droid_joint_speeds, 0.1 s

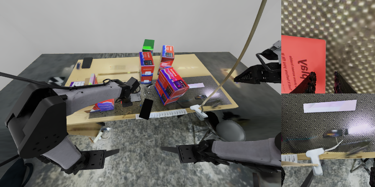R joints -41 90 111 -90 -18 -38, 274 -471 297, 46 2 -89, 1 -100 -2, 94. L joints -38 112 76 -44 -12 40, 327 94 18, 25 6 -97, -95 -21 -25, 22. Camera 55 15 546, 54 -4 -84, -5 -100 2

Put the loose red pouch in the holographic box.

[0.00, 0.00, 0.00, 0.00, 0.00, 0.00, 0.00, -0.01, 0.01, 0.02, -0.06, 0.04, 0.00, 0.80]
